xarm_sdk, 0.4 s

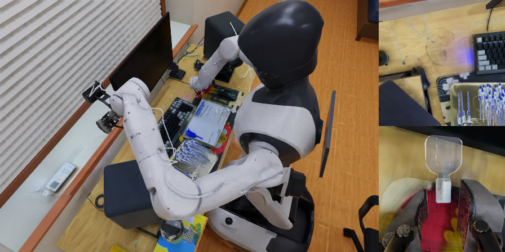R 420 -489 21, -2 -77 -64, -94 -20 27, 26. L 559 243 439, 57 -8 -82, -14 -99 0, 120. Camera 78 581 1132, 24 -50 -83, -91 -42 -1
right.set_servo_cartesian([419.9, -488.6, 20.7, 156.8, -45.9, -61.0])
right.set_gripper_position(183)
left.set_servo_cartesian([559.4, 243.3, 438.9, -179.8, -35.4, -8.3])
left.set_gripper_position(850)

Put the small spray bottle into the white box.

right.set_servo_cartesian([418.6, -493.6, 16.5, 156.8, -45.9, -61.1])
right.set_gripper_position(192)
